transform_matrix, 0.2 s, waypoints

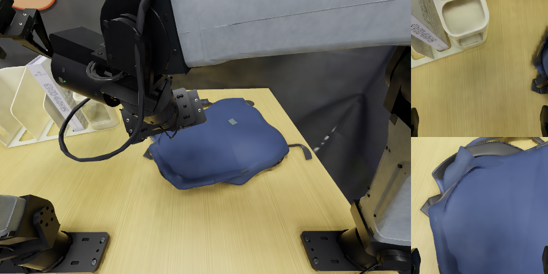R 207 80 192, 66 7 -74, 27 -95 15, 98. L 272 362 318, 48 3 -87, 2 -100 -2, 98. Camera -84 2 422, 72 -1 -69, -1 -100 0
right matrix: 0.696 0.273 0.665 0.207 0.305 -0.950 0.071 0.080 0.650 0.153 -0.744 0.192; gripper: 0.098
left matrix: 0.875 0.016 0.485 0.272 0.002 -1.000 0.029 0.362 0.485 -0.024 -0.874 0.318; gripper: 0.098

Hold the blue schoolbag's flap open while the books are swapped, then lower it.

right matrix: 0.693 0.279 0.665 0.204 0.330 -0.942 0.052 0.093 0.641 0.184 -0.745 0.167
